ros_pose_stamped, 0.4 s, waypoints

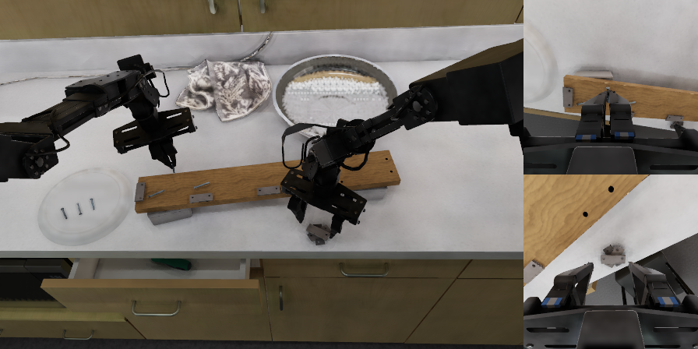R 379 -137 38, -1 1 -100, -62 -78 0, 61. L 536 137 100, 6 -9 -99, 14 -99 10, 2. Camera -6 -18 715, 61 -3 -79, -13 -99 -6
right_pose: {position: {x: 0.3794, y: -0.1367, z: 0.0384}, orientation: {x: -0.944, y: 0.329, z: 0.004, w: 0.001}}
right_gripper: {position: 0.0611}
left_pose: {position: {x: 0.5359, y: 0.1365, z: 0.1004}, orientation: {x: 0.996, y: 0.070, z: 0.027, w: 0.049}}
left_gripper: {position: 0.0025}

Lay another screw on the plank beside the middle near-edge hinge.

right_pose: {position: {x: 0.3783, y: -0.1390, z: 0.0209}, orientation: {x: -0.943, y: 0.332, z: 0.005, w: 0.002}}
right_gripper: {position: 0.0623}
left_pose: {position: {x: 0.5103, y: -0.0111, z: 0.1112}, orientation: {x: 0.992, y: 0.085, z: 0.027, w: 0.085}}
left_gripper: {position: 0.0000}
